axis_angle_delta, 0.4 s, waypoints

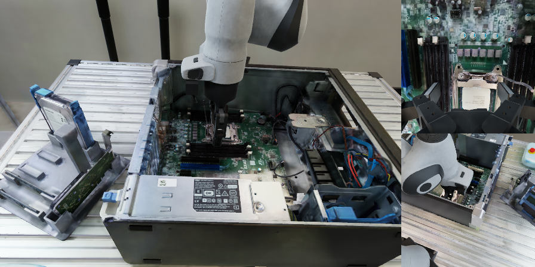R 318 78 38, 9 3 -100, -93 -34 -9, 85. Camera 753 162 459, -69 -19 -70, -32 95 5

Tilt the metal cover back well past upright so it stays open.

position: 1.4 0.4 -0.5; rotation: 0.08 0.62 0.78 0.7; gripper: 8.5
